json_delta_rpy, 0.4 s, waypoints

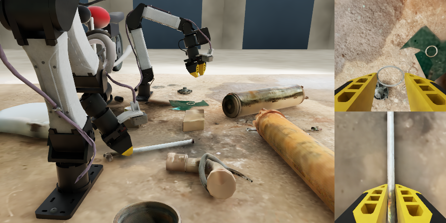R 74 -244 8, 49 18 -85, 43 -90 5, 10. L 278 440 123, 30 -13 -94, -52 -85 -5, 46. Camera 251 -934 330, -9 95 -28, 100 10 0

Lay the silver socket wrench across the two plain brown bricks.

{"right": {"position": {"x": -1.6, "y": 9.2, "z": 44.5}, "rotation": {"roll": 2.1, "pitch": 0.3, "yaw": 7.1}, "grip": 0.00}, "left": {"position": {"x": 3.4, "y": -72.4, "z": 16.4}, "rotation": {"roll": -6.1, "pitch": -7.1, "yaw": -8.7}, "grip": 0.41}}
